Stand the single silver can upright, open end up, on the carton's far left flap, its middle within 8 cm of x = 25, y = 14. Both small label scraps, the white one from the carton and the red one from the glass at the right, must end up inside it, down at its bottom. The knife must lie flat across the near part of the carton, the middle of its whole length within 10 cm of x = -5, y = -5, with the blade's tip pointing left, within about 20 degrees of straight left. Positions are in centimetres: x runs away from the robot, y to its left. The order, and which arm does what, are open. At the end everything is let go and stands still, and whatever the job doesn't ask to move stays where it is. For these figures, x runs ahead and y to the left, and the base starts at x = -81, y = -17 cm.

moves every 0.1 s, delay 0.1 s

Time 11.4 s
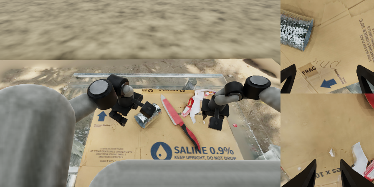C546 R575637340501600500407501536036e611562266 L486616333506600500460502409089e417569271

R499503501 L519500513503475481500
R499498503 L517500514504474479500
R499498503 L521505506501474478500e510527486
R499498503 L522506506500474477500e515530484
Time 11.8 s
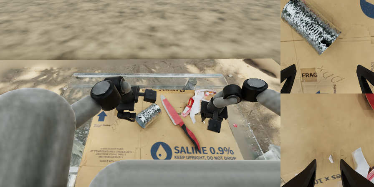C546 R575638339501600499407501536036e611562266 L494617338532594510498511401089e420575269

R499498503 L518502511502474479500
R499499502 L519502510502474478500
L519503508502475479500e507514489
L513501511502476481500
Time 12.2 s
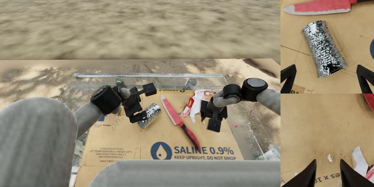C546 R574638339501600500407501536036e611562266 L501617343552581529538509408089e425584264

L514503507501478482500
L511504504500484487500
L508502501499491492500
L501500503500495496500
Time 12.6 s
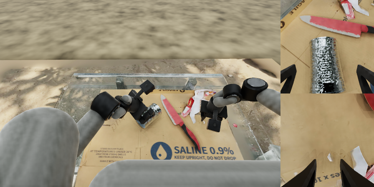C546 R575638339501600500407501536036e611562266 L506618345558570541558500418089e431592258

L500500501
hold
hold
hold
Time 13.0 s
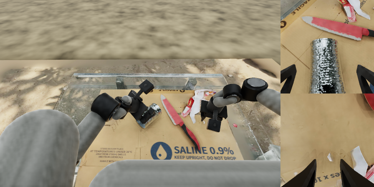C546 R575638339501600500407501536036e611563267 L506618346558570542559499419089e433594257

R499506502 L501506502500498500500
R498512504 L501512503500496500500
R497511502 L502524503500496500500
R497507499 L503532502500496500500
R498507497 L502534500
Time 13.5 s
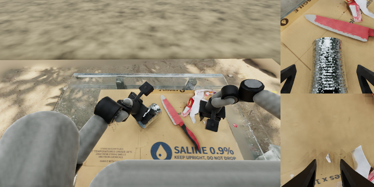C546 R574641342501600501407500537036e609565267 L506625348555569546564500423089e435596255

R499507497 L502532498e499500496
R499507497 L501525499e496498499
R499508496 L501521498
R499506495 L500510499
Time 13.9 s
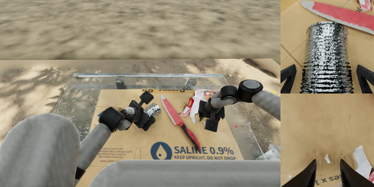C546 R575642342501600502407501537036e609566268 L506635348555569547565499424089e436596253

R498505495 L501504499
R498503496 L501501499500500500460
R498503496 L501501500500500500460
R499503496 L500502499500500500460
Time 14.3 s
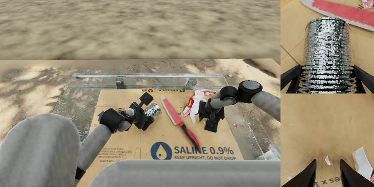C546 R575643342501600502407500537036e609566268 L506636347555569546565499424070e436596253

R499503496 L500501499500500500460
R499503497 L501501499500500500460
R499502498 L500501500500500501460
hold
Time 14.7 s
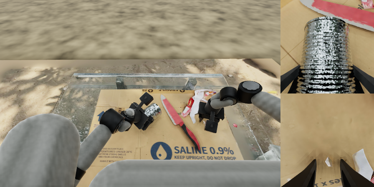C546 R574643341501600501407500536036e609566268 L506636347555569547565500424070e436596253

hold
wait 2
R500501499 L500493499500502502490
R500503499 L500486499500503504490
R500503500 L498477501500505508490
